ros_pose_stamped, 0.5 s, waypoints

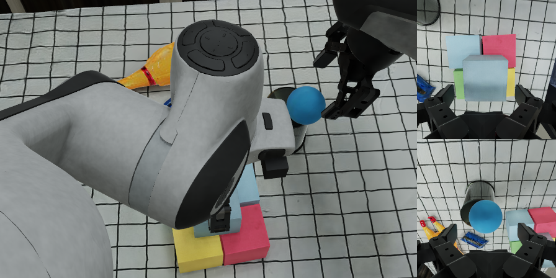R 526 -171 183, 1 37 -93, -100 2 0, 85. L 375 10 168, 0 1 -100, -100 -7 0, 85. Camera 112 29 839, 46 -3 -89, -6 -100 0
right_pose: {position: {x: 0.5260, y: -0.1707, z: 0.1827}, orientation: {x: -0.688, y: 0.700, z: 0.134, w: 0.135}}
right_gripper: {position: 0.0849}
left_pose: {position: {x: 0.3751, y: 0.0099, z: 0.1683}, orientation: {x: -0.733, y: 0.680, z: 0.005, w: 0.004}}
left_gripper: {position: 0.0849}

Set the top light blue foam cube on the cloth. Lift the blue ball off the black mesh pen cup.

right_pose: {position: {x: 0.5311, y: -0.1550, z: 0.1333}, orientation: {x: -0.692, y: 0.698, z: 0.131, w: 0.132}}
left_pose: {position: {x: 0.3752, y: 0.0045, z: 0.1192}, orientation: {x: -0.731, y: 0.682, z: 0.002, w: -0.003}}
